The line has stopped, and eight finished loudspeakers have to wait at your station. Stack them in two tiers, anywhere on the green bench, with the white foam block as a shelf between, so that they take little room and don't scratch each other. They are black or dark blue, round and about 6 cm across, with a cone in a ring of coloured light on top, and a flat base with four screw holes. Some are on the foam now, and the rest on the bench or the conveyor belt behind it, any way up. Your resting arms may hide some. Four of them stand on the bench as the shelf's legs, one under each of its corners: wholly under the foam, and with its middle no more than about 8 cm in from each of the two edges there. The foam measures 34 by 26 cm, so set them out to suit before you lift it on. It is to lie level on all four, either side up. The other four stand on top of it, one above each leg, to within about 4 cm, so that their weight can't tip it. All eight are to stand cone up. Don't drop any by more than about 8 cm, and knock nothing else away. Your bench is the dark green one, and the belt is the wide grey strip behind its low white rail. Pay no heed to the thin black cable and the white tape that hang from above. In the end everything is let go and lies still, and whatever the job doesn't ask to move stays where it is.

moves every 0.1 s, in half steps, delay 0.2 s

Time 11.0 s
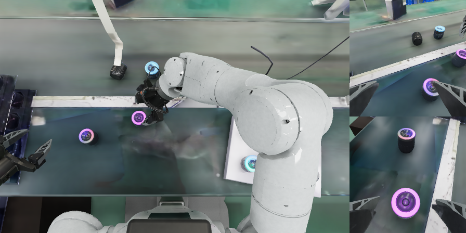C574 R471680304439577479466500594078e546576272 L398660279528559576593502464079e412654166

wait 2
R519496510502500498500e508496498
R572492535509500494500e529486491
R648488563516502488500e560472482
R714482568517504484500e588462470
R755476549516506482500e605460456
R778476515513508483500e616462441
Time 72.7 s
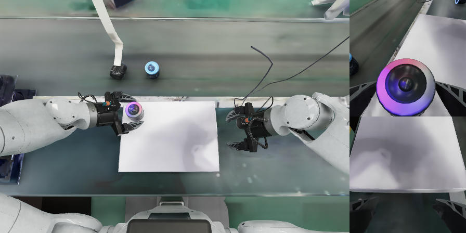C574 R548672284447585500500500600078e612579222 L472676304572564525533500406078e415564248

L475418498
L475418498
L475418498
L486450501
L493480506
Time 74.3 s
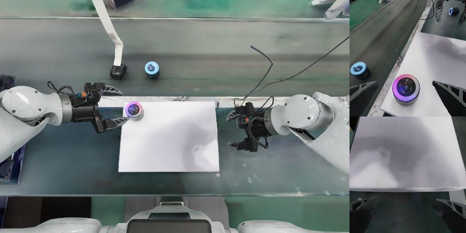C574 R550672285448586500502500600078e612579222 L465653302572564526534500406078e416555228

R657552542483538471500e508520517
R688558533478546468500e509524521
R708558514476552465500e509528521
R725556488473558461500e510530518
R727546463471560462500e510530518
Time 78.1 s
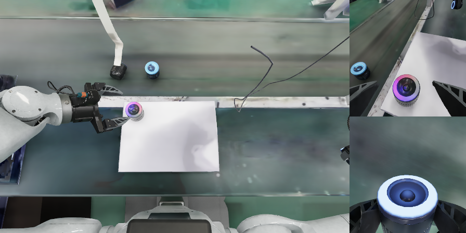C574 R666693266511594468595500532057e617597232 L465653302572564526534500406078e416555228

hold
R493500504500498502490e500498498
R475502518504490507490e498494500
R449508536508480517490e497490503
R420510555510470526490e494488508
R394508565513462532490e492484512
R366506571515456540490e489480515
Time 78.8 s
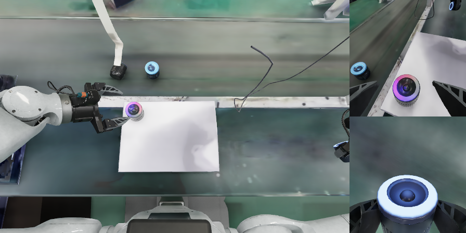C574 R659694271505596472591507541057e617596232 L465653302572564526534500406078e416555228

R343500568516450545490e487478515
R321492561519446549490e486476518
R303482547518444553490e483472516
R294468532519444557490e482472519
R288456513519444557490e481472517
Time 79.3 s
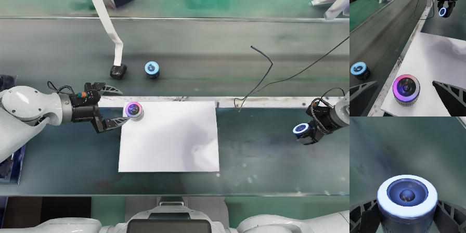C574 R620695287476595483557528577057e614591236 L465653302572564526534500406078e416555228

R291448490517444558490e479472517
R295436475518446560490e479472517
R312428457515450558490e479474515
R329424444513454557490e479476515
R348422436512460555490e478476513
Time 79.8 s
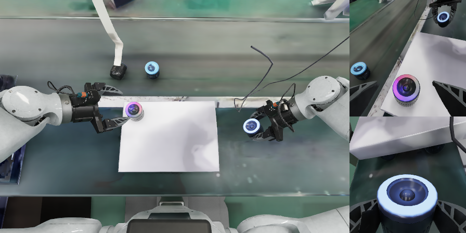C574 R567682287438575476496528596057e609584240 L465653302572564526534500406078e416555228

R370424431509466549490e480478513
R393428434506472544490e482482510
R413436442505476538490e484484510
R435448449505480530490e487488507
R454462461503486522490e491490504
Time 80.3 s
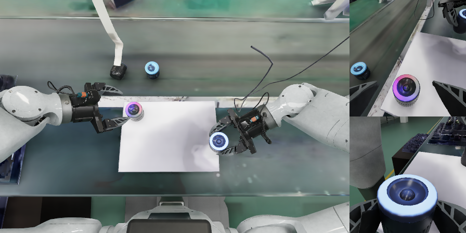C574 R532662271420545459458508591057e604579243 L465653302572564526534500406078e416555228

R472476478501492514490e495494503
R488490492499498506490e496498501
R495496497
hold
hold
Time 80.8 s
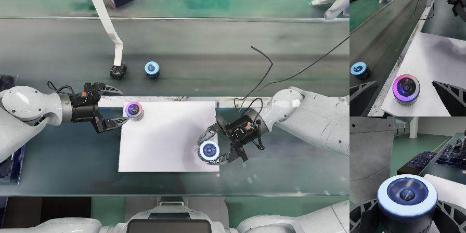C574 R524656264418534453450500587057e602577245 L465653302572564526534500406078e416555228

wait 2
R500530500
R500560500
R502558498
R500558500e522556517
R500568502e526566517
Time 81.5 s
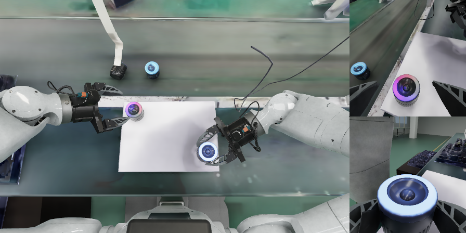C574 R524662264418534453450500587057e602580248 L465653302572564526534500406078e416555228

R498554502
R498532498
R498518500e515528495
R500508502502500500522e516522490
R501500504500500502522
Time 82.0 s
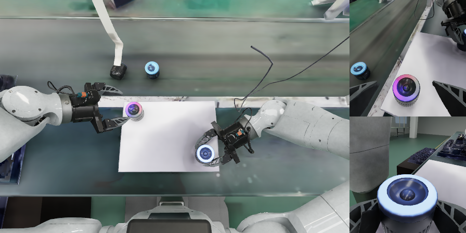C574 R524674264418534453450500587057e604590252 L465653302572564526534500406078e416555228

R500500502500500500518
hold
hold
hold
hold
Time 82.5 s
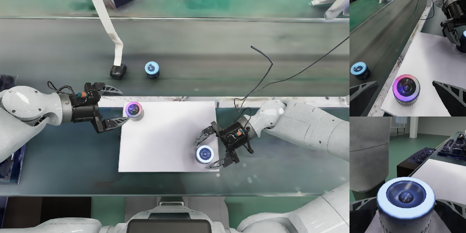C574 R524675264418534453450500587077e606592251 L465653302572564526534500406078e416555228

R514468509
R531436518
R535418527
R537418528
R537420528e518486453
R537420528
R535418529
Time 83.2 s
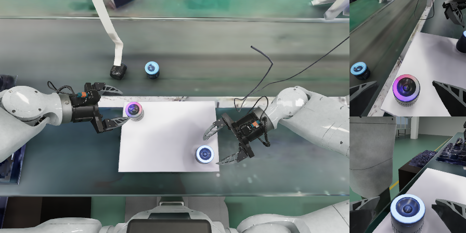C574 R532659267419533452450502586077e609588242 L465653302572564526534500406078e416555228

R535418529
R523450519
R507482511
hold
hold
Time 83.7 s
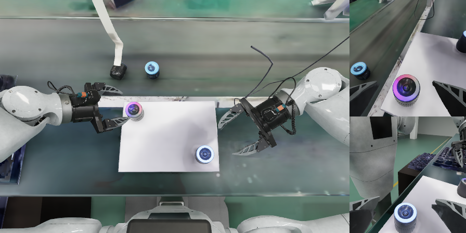C574 R539643273419534453450500587077e612585235 L465653302572564526534500406078e416555229

hold
L495504515498494500500e502502508
L481514553497480505500e504506528
L465530600496466509500e510512553
L453546636495454513500e513522577
L442562653491444514500e517532593
L441576649487440515500e521544600
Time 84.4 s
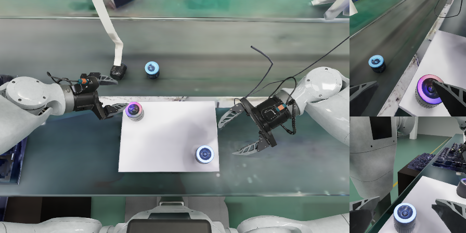C574 R539642273418534453450500587078e612585235 L460657317563568538551500414078e417557236

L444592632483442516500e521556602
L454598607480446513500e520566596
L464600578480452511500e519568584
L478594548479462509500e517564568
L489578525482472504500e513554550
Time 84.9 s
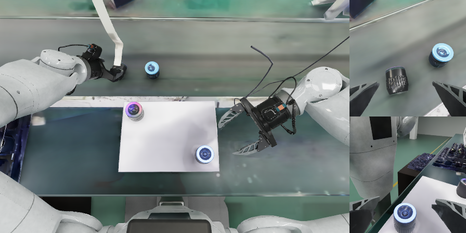C574 R539642273418534453450500587078e612585235 L444677350527581553588501453078e422568258

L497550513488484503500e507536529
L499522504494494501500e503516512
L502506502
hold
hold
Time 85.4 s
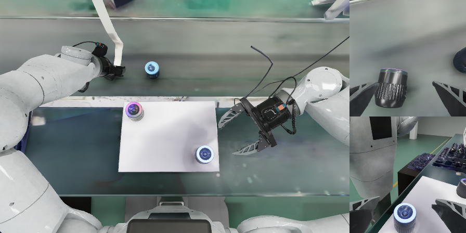C574 R539642273418534453450500587078e612585235 L442690356515587547595500469078e424578268

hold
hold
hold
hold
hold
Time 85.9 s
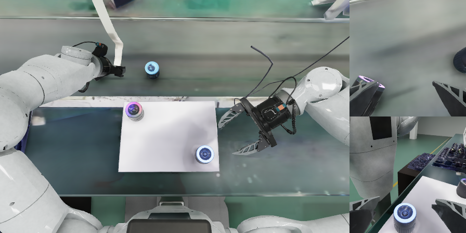C574 R539642273418534453450500587078e612585235 L442690356515587547595500470078e424578268

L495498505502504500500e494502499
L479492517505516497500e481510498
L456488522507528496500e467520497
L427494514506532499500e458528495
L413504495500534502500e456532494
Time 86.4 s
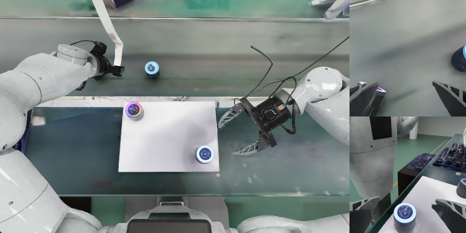C574 R539642273418534453450500587078e612585235 L440689357521585547592499460078e422579268

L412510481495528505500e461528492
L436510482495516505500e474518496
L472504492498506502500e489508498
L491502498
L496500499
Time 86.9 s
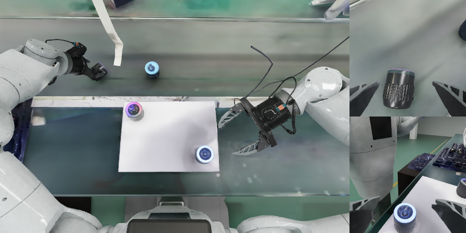C574 R539642273418534453450500587078e612585235 L424690355530586540580500440078e414585266

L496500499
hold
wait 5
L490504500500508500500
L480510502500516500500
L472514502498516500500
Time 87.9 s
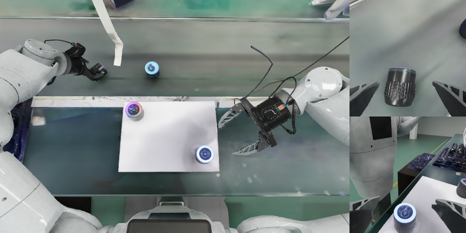C574 R539642273418534453450500587078e612585235 L423690355531586540579500438078e413586266

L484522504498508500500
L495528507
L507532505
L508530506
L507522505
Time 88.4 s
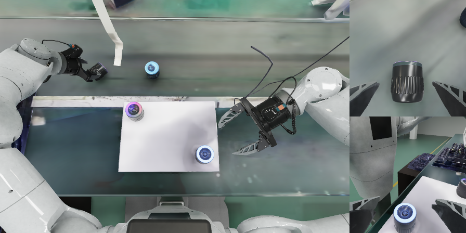C574 R539642273418534453450500587078e612585235 L419694356534587536573500432078e413592269

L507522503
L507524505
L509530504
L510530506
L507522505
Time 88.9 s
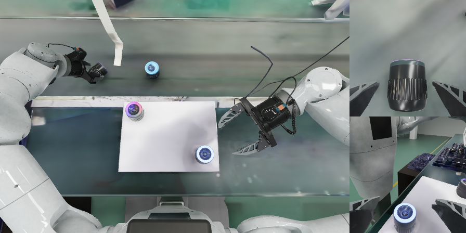C574 R539642273418534453450500587078e612585235 L420700357534587536573500432078e414596271

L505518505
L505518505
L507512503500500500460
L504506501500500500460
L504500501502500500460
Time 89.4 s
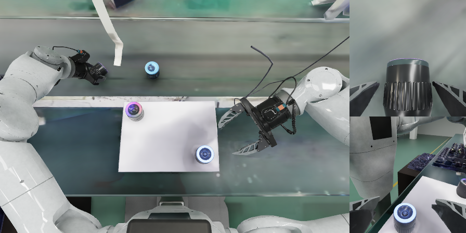C574 R539642273418534453450500587078e612585235 L421705358534587536573500432072e415600273

L504500501500500500460
L504500499500500500460
L504500499500500500460
L504476499
L502450500
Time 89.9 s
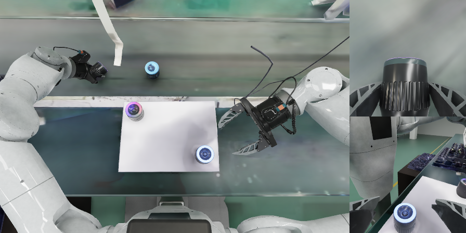C574 R539642273418534453450500587078e612585235 L421706358534587537573500432057e415599273

L499432506
L499432504
L498460502
L496484501
L498500498
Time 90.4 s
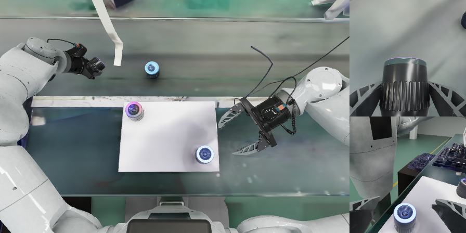C574 R539642273418534453450500587078e612585235 L422694358534587536573500432057e415593270

hold
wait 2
L491498496500502502490e497498497
L469498480503508505490e489490488
L443500456504518509490e479480478
L424504425503524512490e470474468
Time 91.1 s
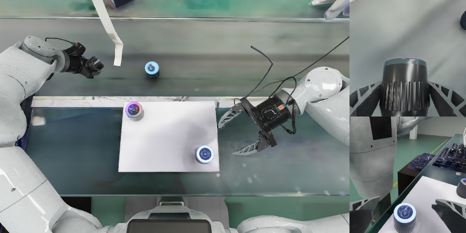C574 R539642273418534453450500587078e612585235 L421693357533587536572501431057e414591269

L416504400503528512490e466468457
L423508376500534508490e462468451
L437512356497536503490e461472447
L455514346493534495490e463476447
L476514348491532490490e468480450
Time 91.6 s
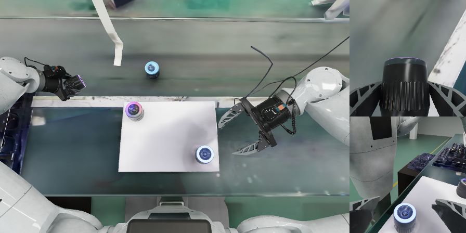C574 R539642273418534453450500587078e612585235 L403695334535589529550509414057e406585260

L489510363493526489490e473486455
L500506391493520489490e479490464
L503502434496512491490e487494478
L502500475e496498491
L501500494
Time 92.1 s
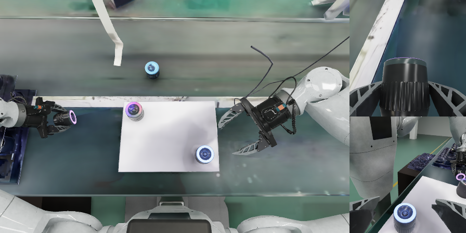C574 R539642273418534453450500587078e612585235 L399698301547587514527501404057e399581250

hold
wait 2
L502512500
L500524500
L500532498
L500528498
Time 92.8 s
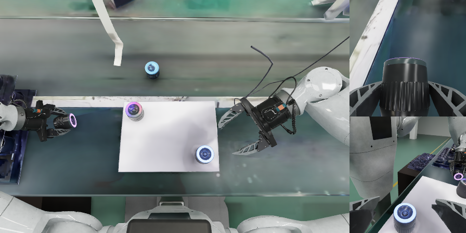C574 R539642273418534453450500587078e612585235 L399699299549586513526500403057e399582249

L502522500
L500518500
L500510500500500500522
L500504500500500500522
L500502502500500500519
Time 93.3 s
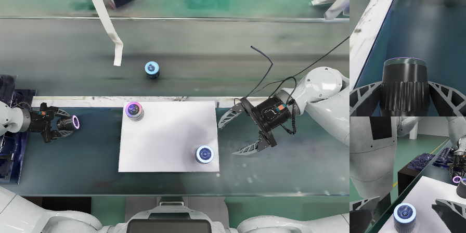C574 R539642273418534453450500587078e612585235 L399704299549586513526500403058e398585251

hold
hold
hold
hold
L498502498495500515500
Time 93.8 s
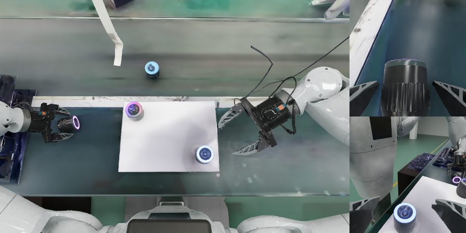C574 R539642273418534453450500587078e612585235 L399705299549586513526500403078e399585251

L496502499492500528500
L500496498491502533500
L497498497491502533500
L499500496491502533500
L499500496491500531500
L501498496491500531500
